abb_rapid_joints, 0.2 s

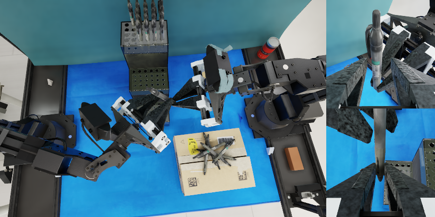R joints 3 -20 16 -6 32 6, -5 -30 355, 0 87 -49, 100 0 -1, 8. L joints -25 -2 15 97 67 -125, -9 2 397, 66 -75 3, -71 -61 36, 26. Camera -146 18 779, 29 -3 -96, -11 -99 0
T_ROB_R: MoveAbsJ [2.8,-20.2,16.3,-6.2,32.2,6.0], vmax, fine, tool0;
T_ROB_R: g_MoveTo 8.3;
T_ROB_L: MoveAbsJ [-25.3,-2.2,14.5,97.1,66.8,-125.4], vmax, fine, tool0;
T_ROB_L: g_MoveTo 26.1;

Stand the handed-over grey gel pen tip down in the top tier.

T_ROB_R: g_MoveTo 0.0;
T_ROB_L: MoveAbsJ [-25.1,-2.8,15.1,96.8,66.4,-124.6], vmax, fine, tool0;
T_ROB_L: g_MoveTo 27.1;
